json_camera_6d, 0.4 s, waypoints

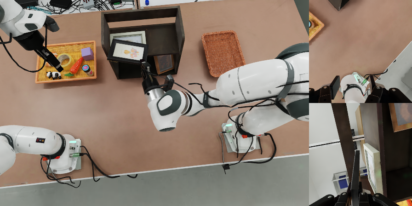R -58 -194 868, -31 -86 42, -11 47 88, 14. L -393 -146 726, 20 53 83, 74 47 -48, 58. Camera 1113, -1 -31 -95
{"right": {"position": [-0.058, -0.194, 0.868], "rotation": [0.946, -0.222, 0.237, -0.111, 0.467, 0.878], "gripper": 0.014}, "left": {"position": [-0.393, -0.146, 0.726], "rotation": [0.643, -0.706, 0.296, 0.741, 0.475, -0.476], "gripper": 0.058}}

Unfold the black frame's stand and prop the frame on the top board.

{"right": {"position": [-0.045, -0.197, 0.834], "rotation": [0.893, 0.094, 0.441, -0.422, 0.518, 0.744], "gripper": 0.001}, "left": {"position": [-0.393, -0.146, 0.726], "rotation": [0.643, -0.705, 0.299, 0.742, 0.476, -0.472], "gripper": 0.058}}
